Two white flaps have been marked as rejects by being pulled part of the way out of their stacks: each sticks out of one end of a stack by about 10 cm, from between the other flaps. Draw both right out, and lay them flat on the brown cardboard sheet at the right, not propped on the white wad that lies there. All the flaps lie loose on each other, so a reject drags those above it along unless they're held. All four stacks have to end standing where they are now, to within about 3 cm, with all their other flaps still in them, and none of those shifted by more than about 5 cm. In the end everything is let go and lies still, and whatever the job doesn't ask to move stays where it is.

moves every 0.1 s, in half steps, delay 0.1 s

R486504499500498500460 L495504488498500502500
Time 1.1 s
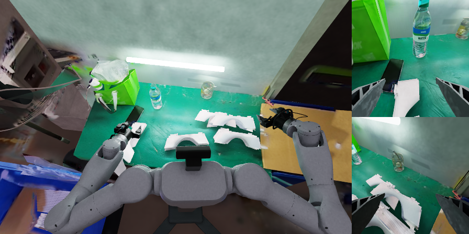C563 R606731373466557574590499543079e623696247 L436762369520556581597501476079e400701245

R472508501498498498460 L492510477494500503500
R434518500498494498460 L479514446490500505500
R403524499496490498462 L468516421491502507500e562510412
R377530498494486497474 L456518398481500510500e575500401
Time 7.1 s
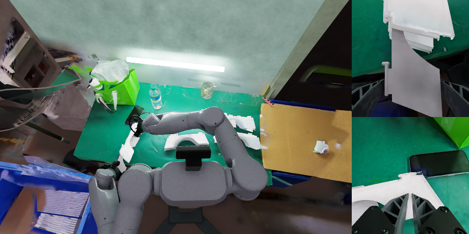C563 R434787376450581531552500585004e539705346 L412797314500589545593516467079e442720217

R504510496e506494503
R504508496e508494503
R506508495e508496503
R506508495e510498503
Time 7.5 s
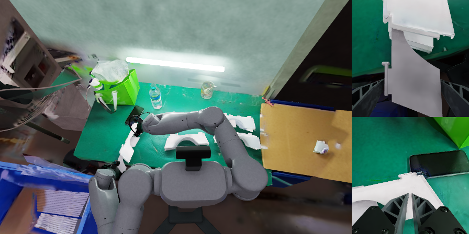C563 R434787376450581531552500585004e538704346 L412797314500589545593516467079e442720217

R506506495e510498503
R506506495e510498503
R506506495 L500500500500500500479
R506508495 L500500500500500500479
R506508495 L500500500500500500484
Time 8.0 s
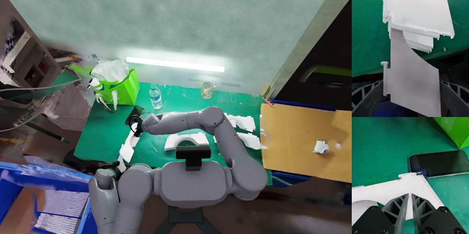C563 R434787376450581531552500585004e538704346 L412797314500589545593516467075e442720217

R506508495 L500500500500500500484
R506508495 L500500500500500500484
R506508495 L497500488498500496490
R506508495 L494498474497502490490
R506508495 L483498445495500484490
R506508495 L475498422492498483490
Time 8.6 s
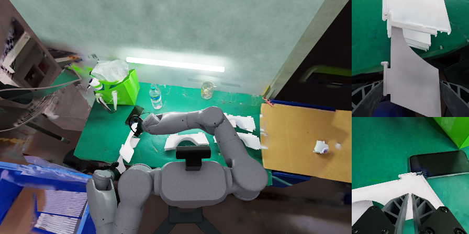C563 R434787376450581531552500585004e538704346 L412797311506590544593511466075e442718216

R506508495 L465500409493498491490
R506508495 L461502405
R506510495 L465504401
R506510495 L467502401e549486485
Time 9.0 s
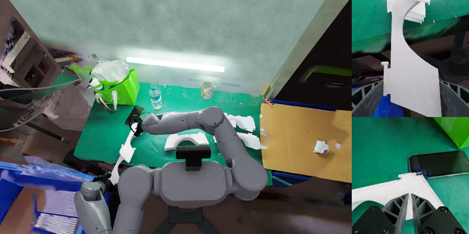C563 R434787376450581531552500585004e538704346 L406796295512590542593505464075e445712212

R506510495 L467500403e547498490
R506510495 L465500409
R506510495 L468498419
R506510497 L473496426
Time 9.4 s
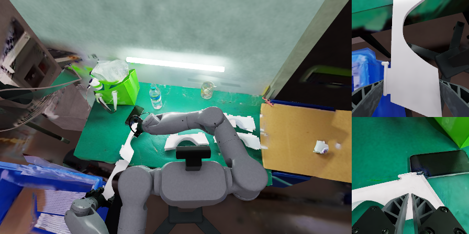C563 R434787375450581531552500585004e538705346 L400796277511590542593504465075e452710210

R506508497 L483494447e526520504
R506510497 L489494467e529530507
R504510498 L491496493
R504510498 L496500496
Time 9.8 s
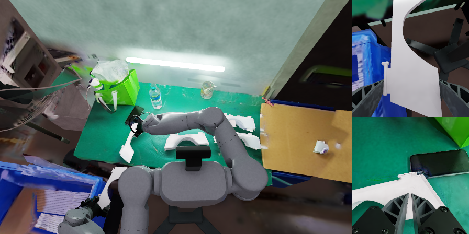C563 R434787375450581531552500585004e538705346 L397795268511591541594504465075e456711210

R506508497
R506508497
R506508497
R506508497
R506508497
R506508497
R506502497498500498540 L500484500500504500490
R506494497498500498540 L500468500500508500490
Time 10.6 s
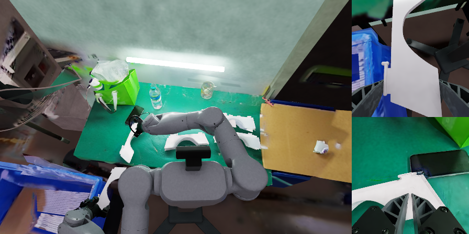C563 R434787376451581531553500585010e538705346 L397794268511590541594504466075e456711210

R503478488498498498528 L500434502500516502490
R503464486498496500510 L503410506500524500490
R526452502500496502500 L525416532500532502490
R551450505502496504500 L548430558502538502490
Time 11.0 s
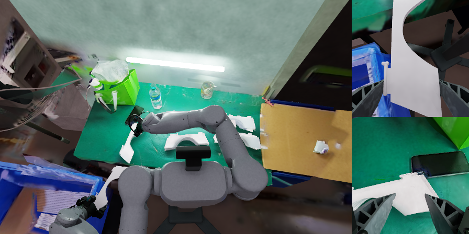C563 R436783374450582529551500586045e541702347 L399781269517590540589504454075e454706209

R571456507502496504500 L574456585502542500490
R581460506502496504500 L584478599502542500490
R587464508502496504500 L594492606502542498490
R589468508502494504500e600482501 L594498606502540500490
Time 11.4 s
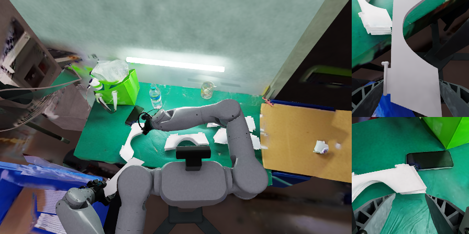C563 R449775374447580528548501588045e557696351 L413773286527590534573504432075e448703209

R591474507502494504500e602484494 L597498607504538500490
R591476505501494506500 L597498607504538498490
R591476505503494506500 L597496607504540498490
R593478507502496504500 L597496607504540498490
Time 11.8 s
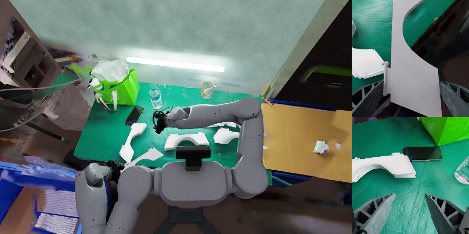C563 R466770374442578526542501591045e576692349 L431773307536589527554504416075e431708217

R593478505502496504500 L596496605504540500490e358506618
R593476507502496504500 L596494603504540500490e359490648
R593478507502496504500 L596496597500542500490
R591476507503496506500 L590496600500540500490
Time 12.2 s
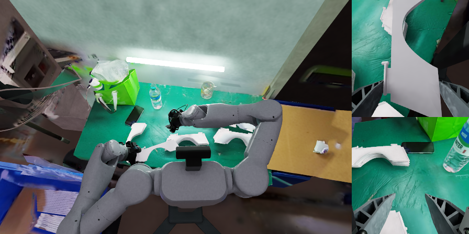C563 R483766374439576523537501593045e593687343 L451773328543588519530506405075e405707243

R591476505503496506500 L586494600502540502490
R591476507502496504500 L580494601503538506490
R587478506502496504500 L568496602503538512490e548264777
R581476506503496506500 L589500612501542510490e599336760
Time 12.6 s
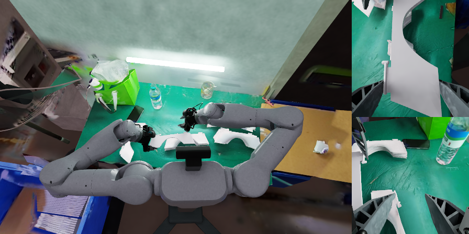C563 R501762373435573521531501595045e608683332 L468770348549586510507507401075e393686285

R571478505 L611502612500546504490e622416724
R563480508502502502500 L606504600500542502490e616474664
R547488506502500502500 L574504577500530502490
R535498505502498504500 L558502563502522502490
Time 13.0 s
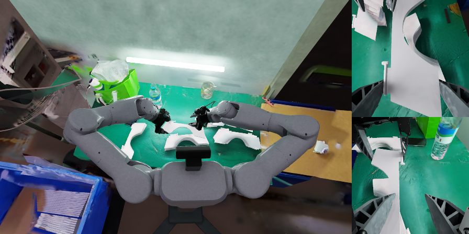C563 R514759374433572520529501596045e617682323 L486769369549587497480508402075e412667323

R517512506 L538502541500514502490
R503522508 L527502526500510500490
R492526503 L513502511
R488526501 L504502502
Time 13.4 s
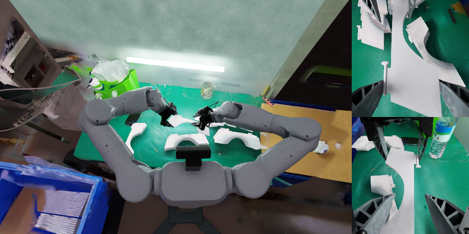C563 R516761375432570520528500596045e618683321 L493769377548588493470509405075e421668332

R488526503
R488526503
R490520501
R494514499 Le510490503
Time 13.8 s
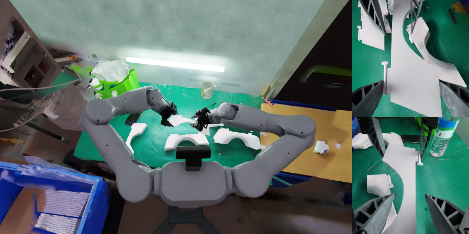C563 R514766376432571520528500596045e616684324 L493769377548588493470509405075e421668333

R498506500 Le510490503
hold
hold
hold
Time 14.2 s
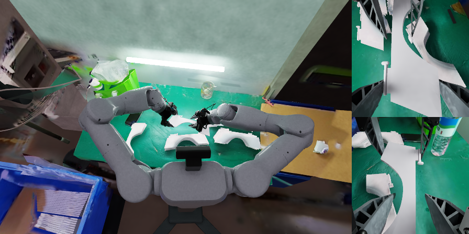C563 R514767376432571520528500596045e615685325 L493769377548588493470508405075e422667333

hold
R496492500500500500460
R494484501500500500460
R494484501500500500469
R496488502502500500481
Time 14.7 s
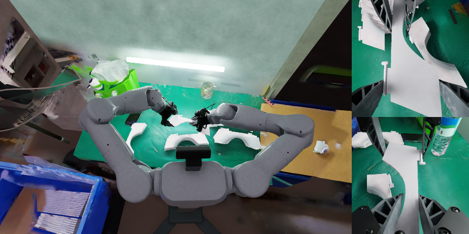C563 R514766375433571520528501596020e615685325 L494769377548587493470509405075e422667333

R496490502502500502481
R494490501502500502481
R494490501
R494490503
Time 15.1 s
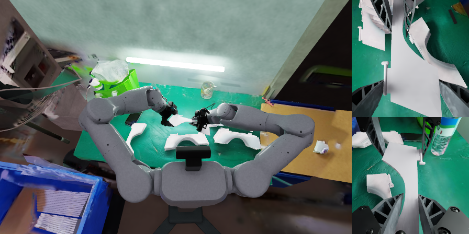C563 R514766375433572520529500596019e615684325 L494769377548587493470509405075e422667333

R494490503
R494490503
R494490503
R494490503
R496490502 L500502498500500502514
R496490502 L500502498500500502505
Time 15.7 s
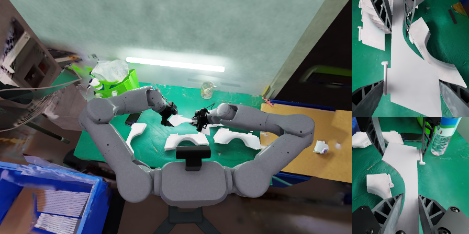C563 R514766375433571520529500596019e615684325 L494769377548588493470509405075e422667333

R498494500
R504508496498500498483 L503496506
R504508496498500498483 L503496506
R504508496498500498483 L503496506
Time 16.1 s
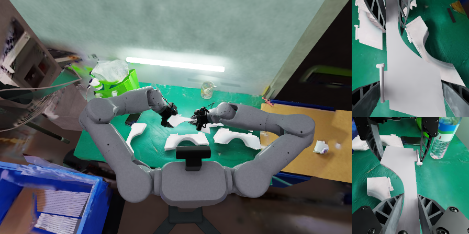C563 R512764376432570521528499596018e615684325 L493769376547588492469508405078e423666333

R504508498 L499484506
R506508497 L495470509
R520508494498504498490 L495450515
R535510493498508498490 L498438518504498500500
R573512489498516498490 L521456526510496501500
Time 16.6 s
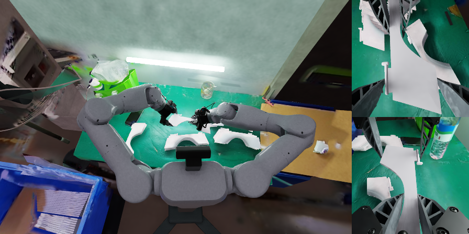C563 R514764376432570522529499596018e617684322 L492763377546588492469508405078e422664332

R601514484496522498490 L541478530515494505500
R625512486496530498490 L552496521513496507500
R637510485498532500490 L554500521513498505500
R643510484498534500490 L552508519511498505500
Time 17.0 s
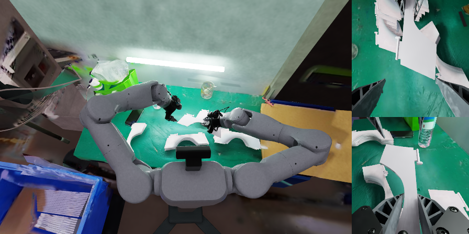C563 R533765374436570531543499590018e626686306 L499760383543590502473515405078e427661333

R645512484498536500490 L552514519511496505500
R641510485498536502490 L552520521511496505500
R641510483496536502490 L554528523511498505500
R643510482496536500490 L559536525511498505500
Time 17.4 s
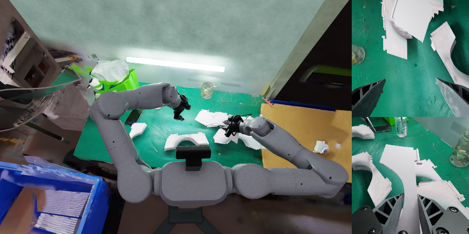C563 R560765371444570544562500579018e631692279 L510763387539592511475522406078e435662338

R645512482498536500490 L558542523511496505500
R645514480498534500490 L558546523510496503500
R643514480496534500490 L558550523510496503500
R643514480496534500490 L554548521511496505500
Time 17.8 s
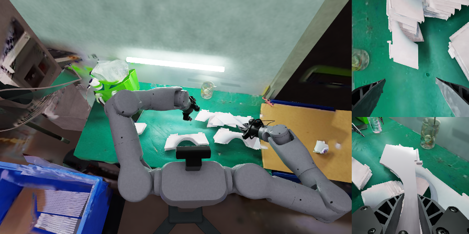C563 R588766369454569556578500563018e628695261 L521772393535592519476529407078e446668344

R641514479498534500490 L552544517509498505500e570522516
R640514477498534500490 L538530515e557510509
R640512477496534500490 L521520512504500502500
R640512477496534500490 L509508509
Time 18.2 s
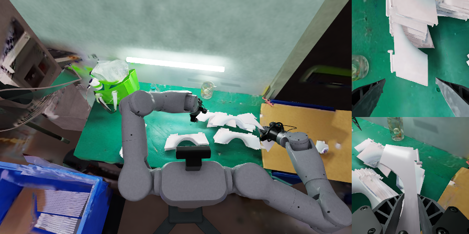C563 R616767366468569565590501544018e626696252 L529780396532592524477532408078e457672347

R638514477496532500490 L502502502
R636516477496532500490 L498498504e518484496
R636514477498532500490e500514504 L500498504e522480496
R633524479498534500490e503520512 L499496506
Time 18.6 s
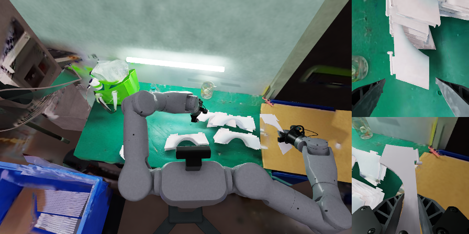C563 R643768363483569570597501523018e625696252 L530781396532591524477532408078e460672347

R633534479498538502490 L501496506
R619558481496534502490 L501496506
R607576484496530500490 L500496504
R579582486496526500490 L500496504e516486497
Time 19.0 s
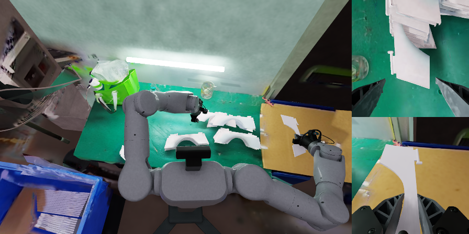C563 R669775360500569572600502498018e626700256 L530781396532592525477533408078e461670347

R557578491496524500490 L500496504e518484496
R535566493496516500490 L498496504
R526552494498508500490 L500496504
R516540495
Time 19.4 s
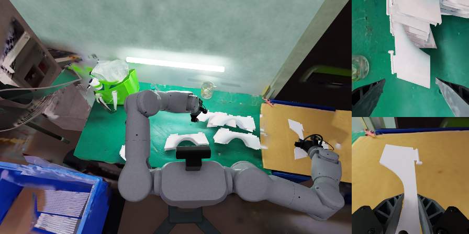C563 R680789359510569571599503484018e628703264 L530781396532591525477533408078e463669346

R508532495
R502518498 Le512490497
R502510496 Le512490497
R501506494 L498498504
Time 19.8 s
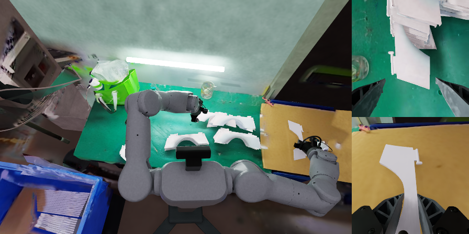C563 R681793359510569572599502483018e628705268 L530781396532591525477533408078e464668346

R499508492
R499508492
R499508492
R499508492
R499508492
R499508492
R499508494
R500504496
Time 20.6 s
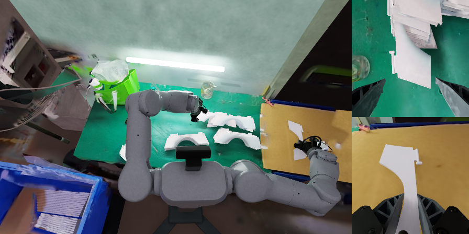C563 R681793358510569571599502483018e628705268 L530781396532591525477533408078e465668346

hold
hold
hold
hold
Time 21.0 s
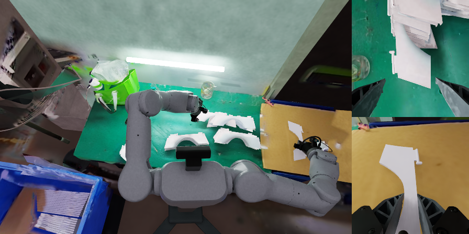C563 R681794358510570571599502483018e628705268 L530781396532591525477533408078e465668346

R500500500500500500529
R500500500500500500529
R500500500500500500523
R500500500500500500505
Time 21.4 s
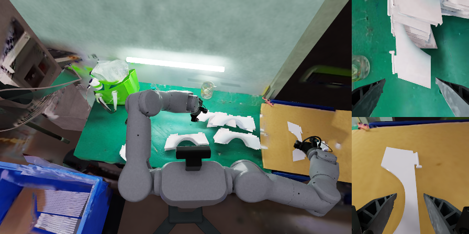C563 R681794358510570571599502483043e628705268 L530781396532591525477533408078e465668346

hold
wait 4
R499486494
R499472490498498500500
R481456490
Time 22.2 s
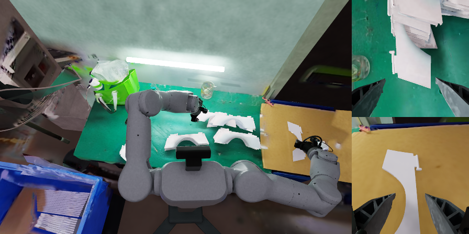C563 R681791358510570571599503483045e628704266 L530781396532591525477533408078e465668346

R463444491498496498500
R432436506490476497500
R413436516481458494500
R397432536483452494500
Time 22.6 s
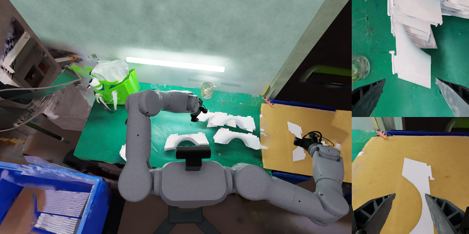C563 R671779359503574568600500495045e628698260 L530781396532591525477533408078e465668346

R389436541485456493500
R384446543485456493500
R378454544485456493500
R374472544483456494500
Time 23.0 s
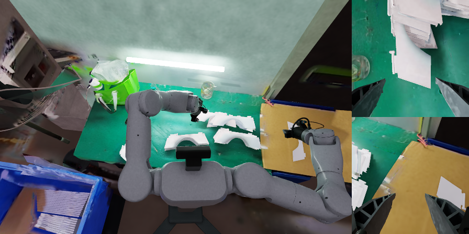C563 R649767367487581557596497527045e629693262 L530781396532591525477533408078e465668346

R368484545485456495500
R371500540485458495500
R375510538485460493500
R397520532487466495500
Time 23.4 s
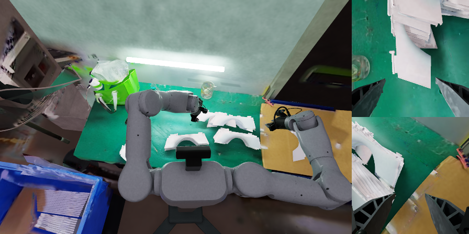C563 R623765375475588541584498554045e631691273 L530781396532591525477533408078e465668346

R414522526490472497500
R447522513494482497500
R467514507496488496500
R486508501498494498500
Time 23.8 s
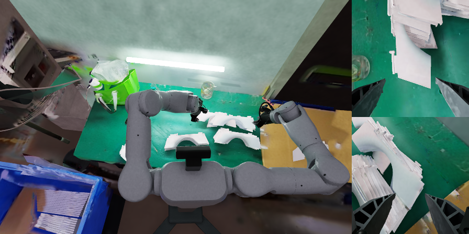C563 R608768379471590532574500568045e631690284 L530781396532591525477533408078e465668346

R494504501
R502504498
hold
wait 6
R496508502500500500461 L510508499
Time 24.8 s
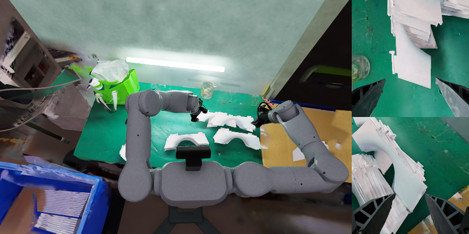C563 R607769380471591531572500569045e631689285 L530781396532591525477533408078e465668346

R493514507500500500461 L520514496500498500500
R487522509498500500476 L526522494
R485528511498500500495 L526526496498498500500
R489526507 L520526498e532516501
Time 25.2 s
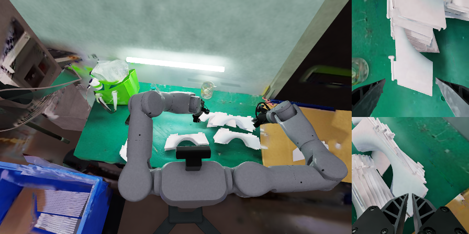C563 R606772381471591531573500569005e631689288 L533783397532591526479533408078e468670346

R494522503 L514526501e532512499
R496516502 L506522503
R498514500 L504520504
R498508500 L504512500
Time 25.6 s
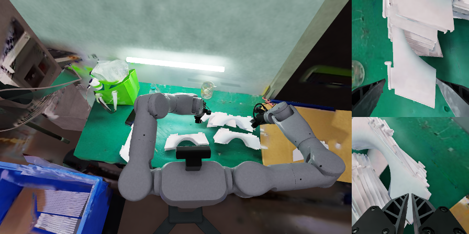C563 R605777382471591530572500569004e631690290 L536787397532591526479533408078e472673346

L500506498
L500502498
L500502498
L500502498
L500502496
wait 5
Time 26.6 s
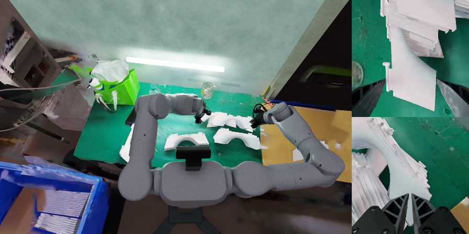C563 R605777382471591530572500569004e631690291 L536788397532591525479533408078e473674347

hold
R500502502
R500506502
R500508502
R500506500
R500506500
